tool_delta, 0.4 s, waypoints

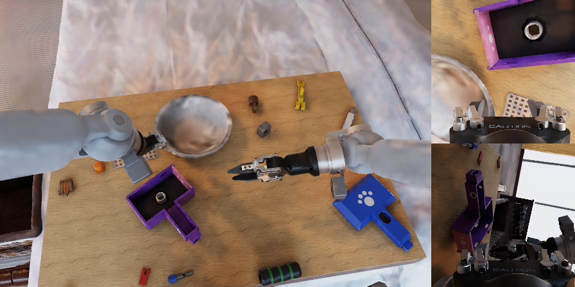R 44 723 365, -97 25 -6, -23 -95 -19, 58. L -171 797 465, 9 92 39, -85 28 -45, 68. Camera 977, 0 85 53, 100 0 0

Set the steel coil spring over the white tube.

R500500500500500500501 L427569536534468518501
